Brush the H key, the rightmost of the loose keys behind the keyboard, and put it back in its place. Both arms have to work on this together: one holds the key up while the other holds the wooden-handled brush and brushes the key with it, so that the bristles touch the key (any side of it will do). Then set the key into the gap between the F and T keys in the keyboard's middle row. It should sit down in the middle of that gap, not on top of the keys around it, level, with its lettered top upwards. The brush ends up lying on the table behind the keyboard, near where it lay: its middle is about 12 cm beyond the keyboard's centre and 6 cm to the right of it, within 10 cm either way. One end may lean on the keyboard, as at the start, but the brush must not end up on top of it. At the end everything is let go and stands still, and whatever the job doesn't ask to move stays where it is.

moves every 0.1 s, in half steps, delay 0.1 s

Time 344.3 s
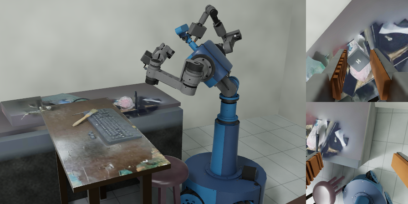C520 R573616920457589516579529554068 L489648854465564568585552494022

B502501519
B501501520
B501501520
B501501520
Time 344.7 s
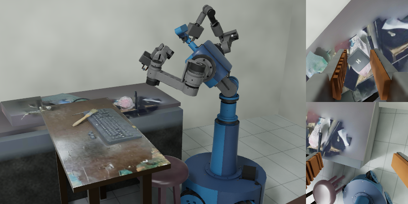C520 R567616917456589514577529557068 L486648848463564567585552497022

B501501520
B501501520
B501501520
B501501520
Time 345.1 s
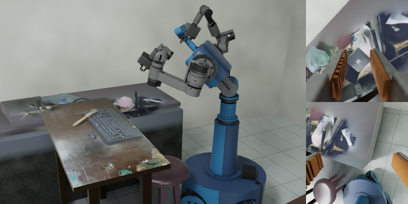C520 R561616915456589513574529560068 L482648842460564565585552501022

B501501520
B501501520
B501501520
B501501519
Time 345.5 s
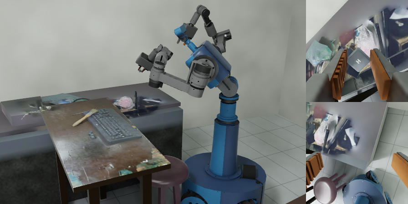C520 R555616912455589511572529563068 L479648836457564564585552505022

B501502519
B500502520
B500502520
B500502520
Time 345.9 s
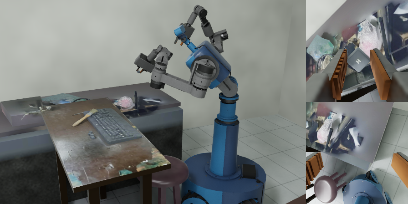C520 R549616909455589509569529566068 L476648830455564562585552508022

B501502520
B501502520
B501502520
B500502520
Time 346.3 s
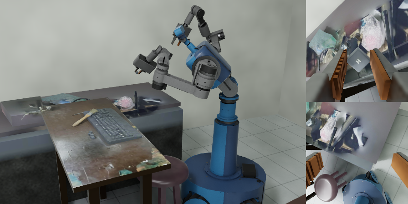C520 R543616906455589507566529569068 L474648824452564560585552511022

B500502520
B500502520
B501501520
B501501520
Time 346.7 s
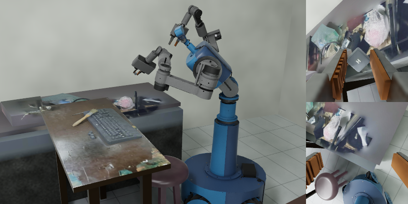C520 R538616902454589505564529572068 L472648818450564558584552515022

B501502520
B501502520
B501502520
B500502520
